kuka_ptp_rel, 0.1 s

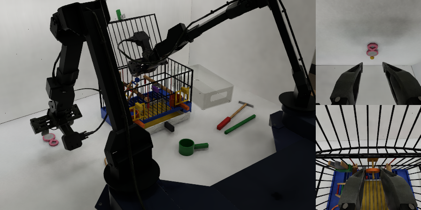R joints 38 28 7 114 -31 -91, 497 -13 157, 75 1 -66, 2 -100 1, 28. L joints 8 21 39 9 -11 173, 443 344 69, 64 5 -77, -8 100 0, 46. Camera -485 553 668, 72 -48 -50, -56 -83 0

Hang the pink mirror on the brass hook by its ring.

R: PTP_REL {A1 -0.07, A2 -0.33, A3 0.15, A4 0.09, A5 0.06, A6 -0.17}
R: GRIP(0.0)
L: GRIP(45.9)
